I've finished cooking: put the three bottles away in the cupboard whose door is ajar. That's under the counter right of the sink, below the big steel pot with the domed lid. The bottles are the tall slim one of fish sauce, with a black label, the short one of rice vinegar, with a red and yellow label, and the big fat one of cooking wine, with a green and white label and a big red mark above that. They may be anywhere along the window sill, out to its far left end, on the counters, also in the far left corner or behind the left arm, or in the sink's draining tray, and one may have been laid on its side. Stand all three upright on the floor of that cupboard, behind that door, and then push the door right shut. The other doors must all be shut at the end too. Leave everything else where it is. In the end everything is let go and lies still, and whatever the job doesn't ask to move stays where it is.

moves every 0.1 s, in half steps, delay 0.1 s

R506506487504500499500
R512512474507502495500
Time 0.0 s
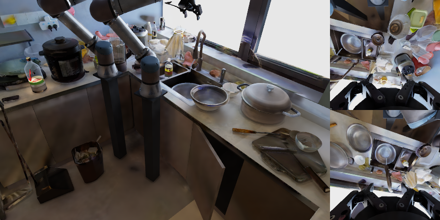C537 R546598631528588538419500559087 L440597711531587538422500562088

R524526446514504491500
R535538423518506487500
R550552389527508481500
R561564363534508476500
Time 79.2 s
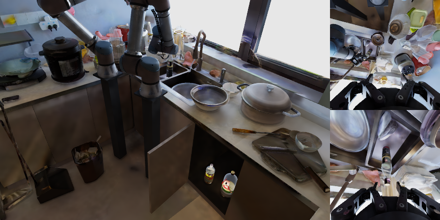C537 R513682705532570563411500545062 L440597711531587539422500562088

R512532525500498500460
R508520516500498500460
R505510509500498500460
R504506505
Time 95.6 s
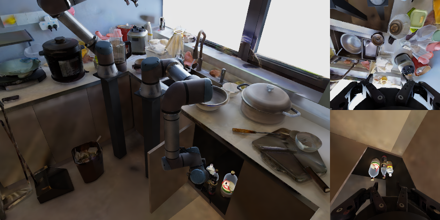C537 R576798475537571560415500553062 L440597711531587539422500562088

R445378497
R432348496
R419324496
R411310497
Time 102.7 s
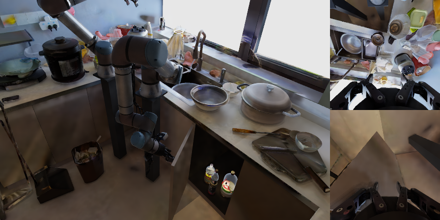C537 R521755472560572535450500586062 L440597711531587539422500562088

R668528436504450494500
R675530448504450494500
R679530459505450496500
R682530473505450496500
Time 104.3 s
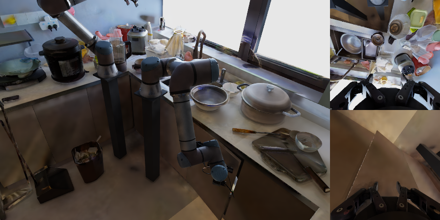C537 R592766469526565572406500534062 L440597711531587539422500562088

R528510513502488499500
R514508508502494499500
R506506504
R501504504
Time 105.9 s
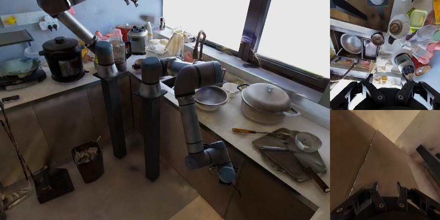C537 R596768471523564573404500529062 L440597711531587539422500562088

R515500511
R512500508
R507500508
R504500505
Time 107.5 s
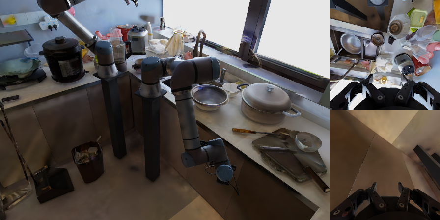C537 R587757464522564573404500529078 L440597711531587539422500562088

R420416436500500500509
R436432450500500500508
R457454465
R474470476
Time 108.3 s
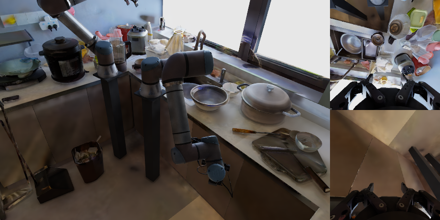C537 R576746456522564574404499529087 L440597711531587539422500562088

R498496494
R499496496
hold
hold
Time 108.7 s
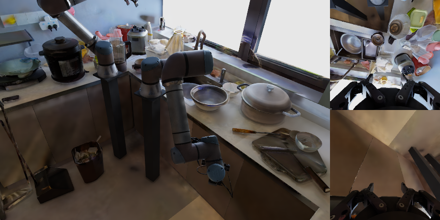C537 R576745455522564573404500529087 L440597711531587539422500562088

hold
hold
hold
hold
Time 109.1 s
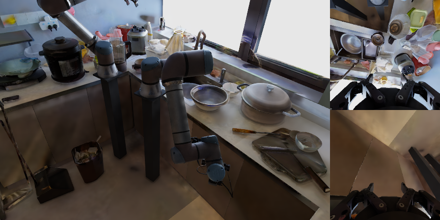C537 R576745455522564573404500529087 L440597711531587539422500562088

hold
hold
hold
hold
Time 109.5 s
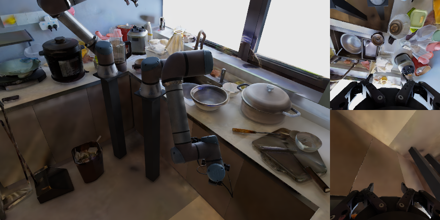C537 R576745455522564573404500529087 L440597711531587539422500562088

hold
hold
hold
hold
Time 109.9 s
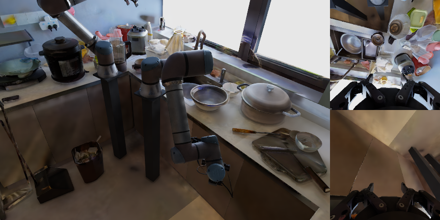C537 R576745455522564573404500529087 L440597711531587539422500562088

done
